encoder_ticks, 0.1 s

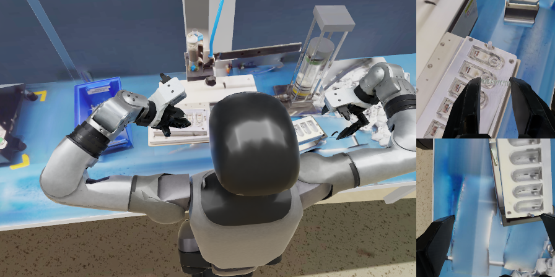R joints -90 -102 88 17 37 -20 92, 214 -287 154, -6 30 -95, 99 16 -1, 81. L joints 5 109 41 -30 -91 49 -40, 215 106 208, 28 -66 -69, -92 -39 0, 25. Camera -185 74 740, 54 -3 -84, -6 -100 0
1022,889,3047,2237,2468,1820,3089,81,2103,3283,2519,1711,1007,2610,1596,25

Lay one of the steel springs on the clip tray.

1022,889,3047,2237,2468,1820,3089,81,2121,3299,2501,1706,986,2568,1619,23
